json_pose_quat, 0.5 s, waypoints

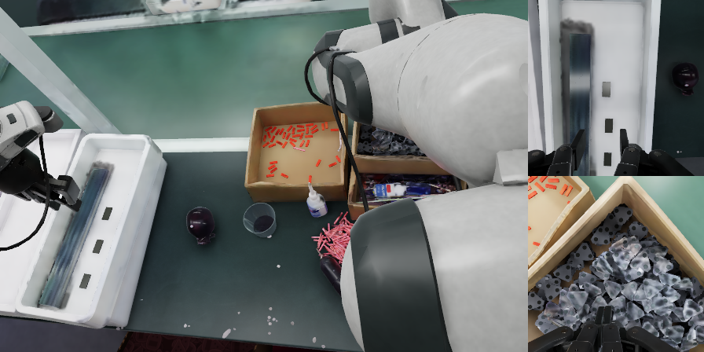R 660 -199 113, 0 0 -100, 69 -72 0, 4. L 436 376 219, 0 0 -100, -5 -100 0, 40. Camera 153 -195 866, 45 28 -85, 13 -96 -25
{"right": {"position": [0.660, -0.199, 0.113], "rotation": [0.000, 0.927, 0.375, 0.002], "gripper": 0.004}, "left": {"position": [0.436, 0.376, 0.219], "rotation": [0.001, -1.000, 0.023, -0.001], "gripper": 0.040}}

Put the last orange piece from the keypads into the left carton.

{"right": {"position": [0.661, -0.201, 0.174], "rotation": [0.000, 0.927, 0.375, 0.001], "gripper": 0.000}}
